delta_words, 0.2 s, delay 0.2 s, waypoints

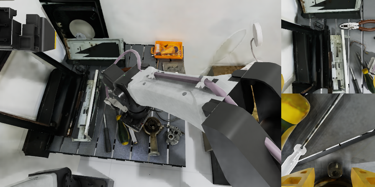R -35 534 181, -2 100 1, 51 0 86, 37. L -253 236 254, 3 88 48, 100 1 -8, 94. Camera 558, -5 88 46, 100 6 0

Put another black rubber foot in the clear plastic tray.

R right 4 down 13 near 2 tipnear 1 cw 1 tipright 1 close 13 L right 0 tipaway 0
